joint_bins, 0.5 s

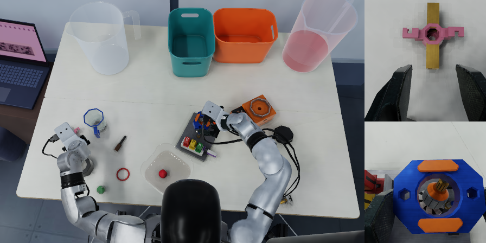R joints -101 -47 113 30 87 8 36, 389 -47 94, 30 65 -69, 92 -39 4, 72. L joints -27 55 14 19 -83 57 48, 307 404 52, 48 42 -77, 66 -75 0, 40. Camera -16 21 990, 41 1 -91, 5 -100 1

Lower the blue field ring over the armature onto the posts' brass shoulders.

138 134 130 136 127 123 128 173 128 128 128 128 128 128 128 124
